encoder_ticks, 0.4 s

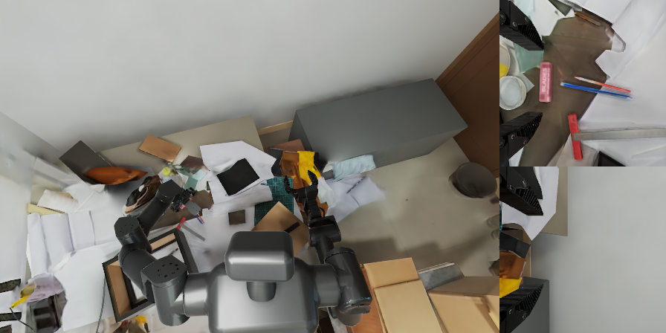R joints 18 -13 2 -108 -9 8 3, 490 -229 246, 96 15 -24, 16 -99 3, 105. L joints -45 46 -75 -61 -44 -16 -50, 436 366 41, 9 9 -99, -72 69 -1, 99. Camera 28 21 1394, 41 -2 -91, -6 -100 -1
2258,1899,2076,818,1945,2134,2081,105,1541,2570,1200,1350,1553,1865,1484,99

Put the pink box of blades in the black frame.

2258,1899,2076,818,1945,2134,2081,105,1535,2550,1187,1384,1534,1851,1500,98
